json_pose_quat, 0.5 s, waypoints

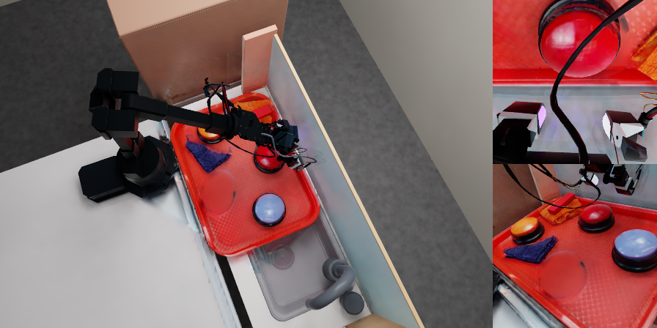R 351 -93 85, 54 1 -84, -4 100 -2, 59. Camera 161 -304 831, 10 26 -96, 94 -35 0
{"arm": {"position": [0.351, -0.093, 0.085], "rotation": [0.283, -0.021, 0.959, -0.002], "gripper": 0.059}}

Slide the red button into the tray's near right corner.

{"arm": {"position": [0.339, -0.090, 0.039], "rotation": [0.265, -0.043, 0.963, 0.008], "gripper": 0.060}}
